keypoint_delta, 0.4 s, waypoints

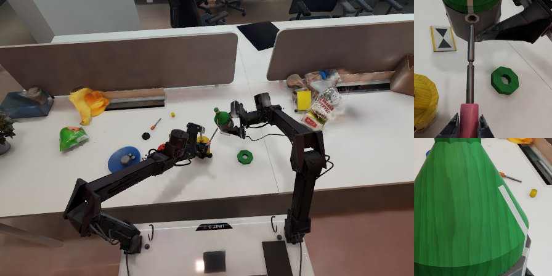R 64 746 589, -92 39 6, 4 -7 100, 68. L -19 739 474, 63 54 57, 77 -31 -56, 14. Camera 913, -2 82 57, 100 2 0

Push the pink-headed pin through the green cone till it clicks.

R500500500502497541498503458 L501501506490503508511495493
